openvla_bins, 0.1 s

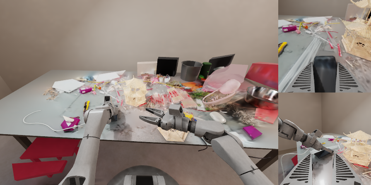R 33 122 651, -85 -14 51, 52 -46 72, 67. L -208 125 874, -10 6 99, 99 -7 11, 74. Base. Camera 612, 0 -84 -54

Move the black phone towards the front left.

128 128 128 128 128 128 146 131 126 125 130 133 130 145 128 128 128
